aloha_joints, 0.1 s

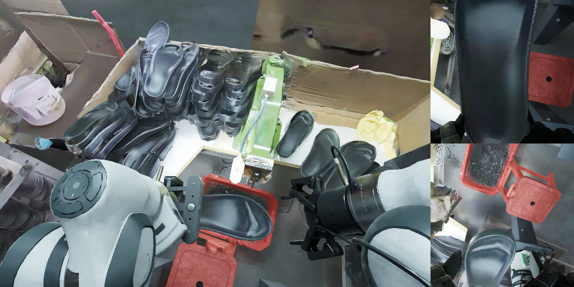R joints -7 -52 19 -145 40 90 76, 250 -129 406, -10 41 -91, -96 -27 -1, 89. L joints 31 -87 -44 -154 -58 77 93, 231 120 327, 8 -18 -98, -99 -11 -6, 74. Camera 175 19 923, 40 7 -91, 18 -98 0
[0.549, -1.515, -0.776, -2.679, -1.014, 1.341, 1.628, 0.82, -0.124, -0.905, 0.338, -2.536, 0.700, 1.572, 1.332, 1.00]

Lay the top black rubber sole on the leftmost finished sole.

[0.533, -1.494, -0.875, -2.616, -1.104, 1.362, 1.510, 0.37, -0.115, -0.934, 0.411, -2.588, 0.825, 1.644, 1.428, 1.00]
